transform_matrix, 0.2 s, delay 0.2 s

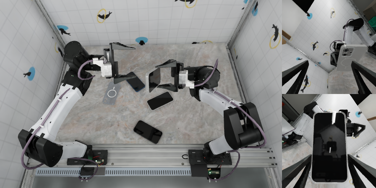R 240 -52 369, -17 98 13, 66 2 75, 75. L 235 42 464, -9 -99 6, -67 2 -74, 92. Camera -163 -14 951, 49 5 -87, 1 -100 -5
right matrix: -0.729 0.663 -0.172 0.240 -0.213 0.020 0.977 -0.052 0.651 0.749 0.127 0.369; gripper: 0.075
left matrix: -0.735 -0.672 -0.094 0.235 0.111 0.018 -0.994 0.042 0.669 -0.741 0.062 0.464; gripper: 0.092

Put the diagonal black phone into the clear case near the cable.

right matrix: -0.725 0.668 -0.168 0.242 -0.211 0.016 0.977 -0.051 0.656 0.744 0.129 0.368; gripper: 0.033
left matrix: -0.727 -0.685 -0.052 0.237 0.087 -0.016 -0.996 0.026 0.681 -0.729 0.072 0.470; gripper: 0.093
